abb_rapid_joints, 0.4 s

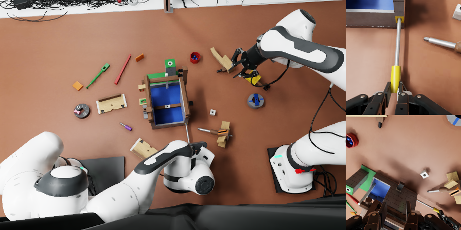R joints 16 -24 9 -150 44 129 53, 351 -258 272, -4 50 -87, -83 -49 -25, 35. L joints -140 45 47 -114 -4 140 -103, 65 -60 36, 51 4 -86, 9 -100 1, 16. Camera -165 28 1171, 35 -1 -94, -6 -100 -1
T_ROB_R: MoveAbsJ [16.1,-24.5,9.3,-150.2,43.6,129.4,53.3], vmax, fine, tool0;
T_ROB_R: g_MoveTo 34.8;
T_ROB_L: MoveAbsJ [-140.2,45.1,46.8,-114.5,-3.5,139.9,-103.2], vmax, fine, tool0;
T_ROB_L: g_MoveTo 15.9;

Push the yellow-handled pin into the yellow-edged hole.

T_ROB_R: g_MoveTo 34.2;
T_ROB_L: MoveAbsJ [-138.9,44.8,47.2,-115.5,-3.2,141.3,-101.8], vmax, fine, tool0;
T_ROB_L: g_MoveTo 0.0;
